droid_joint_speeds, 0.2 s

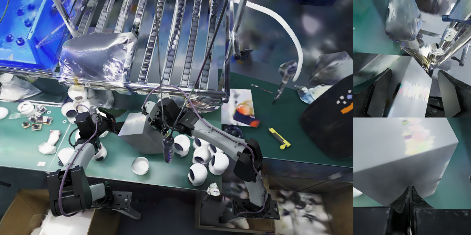R joints 56 122 114 -33 -11 -9, 295 143 185, 26 72 -64, 94 -34 0, 0. L joints 16 72 32 15 42 -79, 351 299 179, 84 -45 -31, 32 -5 95, 72. Camera -134 26 983, 53 2 -85, 5 -100 1

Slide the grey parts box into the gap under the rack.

[-0.04, -0.27, -0.48, 0.21, -0.03, -0.03, 1.00, -0.10, -0.10, 0.13, -0.34, 0.02, 0.03, 0.19]
